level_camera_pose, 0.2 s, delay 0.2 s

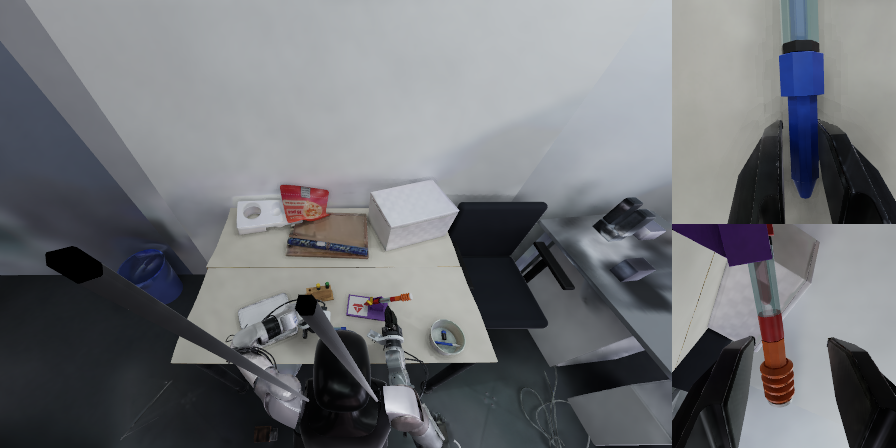R 201 898 369, 5 4 100, -49 -87 6, 36. L -68 981 335, 39 92 0, 1 -1 -100, 14. Camera 1019, 0 75 66, 100 0 0
R550724342505504600451413506036 L483745334539592500501499400014

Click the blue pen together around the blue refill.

R557724342516501599443418510036 L483751333538592499500499400000
